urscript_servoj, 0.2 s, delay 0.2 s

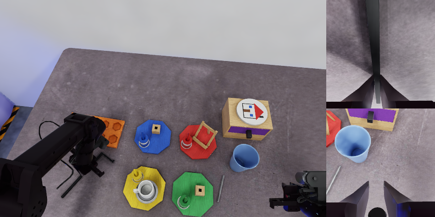R joints -6 65 64 -53 -8 -12, 295 -315 202, 57 7 -82, 14 -99 1, 20. L joints -5 123 87 -79 -11 22, 297 314 16, -40 23 -89, -50 -87 0, 7. Camera 152 -4 782, 51 7 -86, 12 -99 -1
servoj([-0.1074, 1.1267, 1.1089, -0.9291, -0.1376, -0.2139]) # right
rq_move(198) # right
servoj([-0.0914, 2.1539, 1.5113, -1.3704, -0.2005, 0.3886]) # left
rq_move(234) # left

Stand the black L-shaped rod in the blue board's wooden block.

rq_move(195) # right
servoj([-0.2128, 2.0844, 1.6774, -1.5350, -0.0353, 0.3732]) # left
rq_move(255) # left
